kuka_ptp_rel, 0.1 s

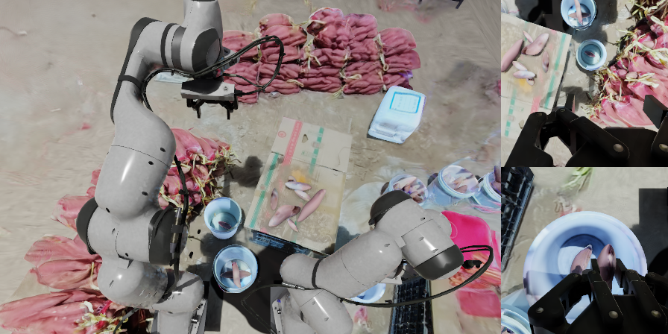R joints -55 30 -9 -148 -46 163 -18, 128 -549 276, -33 1 -95, 4 100 0, 27. L joints -4 -2 -10 -78 -2 72 -15, 473 99 918, -8 0 -100, 0 100 0, 89. Camera -106 -26 1547, 54 0 -84, 4 -100 2

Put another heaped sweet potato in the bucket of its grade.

R: PTP_REL {A1 0.81, A2 3.00, A3 -0.67, A4 1.69, A5 -0.30, A6 1.45, A7 1.02}
R: GRIP(0.1)
